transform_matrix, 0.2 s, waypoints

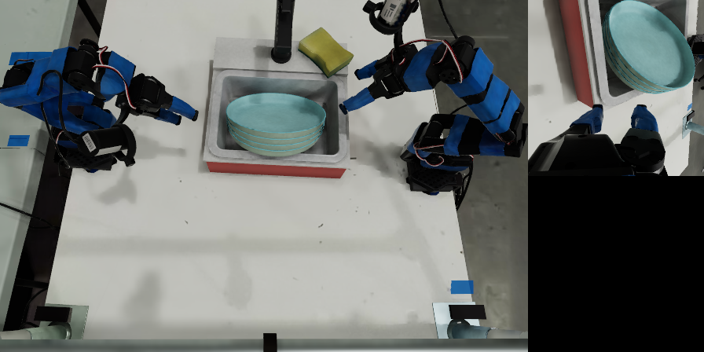R 71 -154 179, 28 60 -75, 88 -47 -4, 68. L -4 132 159, -1 -64 -77, -7 -77 64, 34. Camera -279 -17 669, 34 1 -94, 7 -100 1
right matrix: 0.378 0.882 0.283 0.071 0.649 -0.470 0.598 -0.154 0.660 -0.042 -0.750 0.179; gripper: 0.068
left matrix: 0.997 -0.074 -0.012 -0.004 -0.064 -0.766 -0.639 0.132 0.038 0.638 -0.769 0.159; gripper: 0.034

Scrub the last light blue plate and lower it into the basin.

right matrix: 0.379 0.882 0.280 0.069 0.653 -0.469 0.594 -0.156 0.656 -0.042 -0.754 0.179
left matrix: 0.997 -0.074 -0.012 -0.004 -0.064 -0.767 -0.639 0.132 0.038 0.638 -0.769 0.159
